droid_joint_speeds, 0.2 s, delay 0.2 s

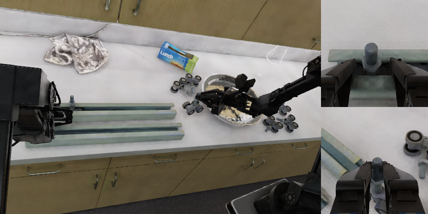R joints -29 44 25 -78 -58 25, 464 -359 121, 73 52 -43, 57 -82 -2, 11. L joints -14 53 16 -9 -38 5, 545 174 49, 84 -12 -53, -15 -99 -1, 40. Camera 29 193 710, 51 -46 -73, -37 -88 30

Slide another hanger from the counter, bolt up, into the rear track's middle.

[0.03, 0.10, -0.02, 0.09, -0.01, -0.10, 1.00, 0.00, 0.00, 0.00, 0.01, -0.01, -0.02, 0.39]
